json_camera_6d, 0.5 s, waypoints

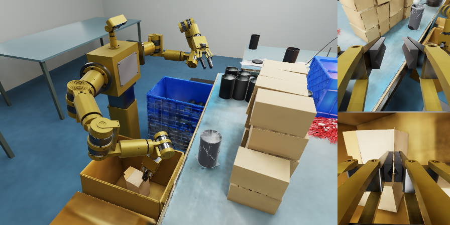R -132 367 1146, -26 69 67, 81 54 -24, 2. L 235 -279 1231, 20 89 -41, -97 13 -19, 29. Camera 736, 0 -83 -56
{"right": {"position": [-0.132, 0.367, 1.146], "rotation": [0.525, -0.483, 0.700, 0.809, 0.538, -0.236], "gripper": 0.002}, "left": {"position": [0.235, -0.279, 1.231], "rotation": [0.114, -0.441, -0.890, -0.973, 0.131, -0.189], "gripper": 0.029}}

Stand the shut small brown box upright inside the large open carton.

{"right": {"position": [-0.129, 0.370, 1.145], "rotation": [0.525, -0.484, 0.700, 0.809, 0.538, -0.235], "gripper": 0.001}, "left": {"position": [0.235, -0.279, 1.230], "rotation": [0.115, -0.441, -0.890, -0.973, 0.130, -0.190], "gripper": 0.029}}
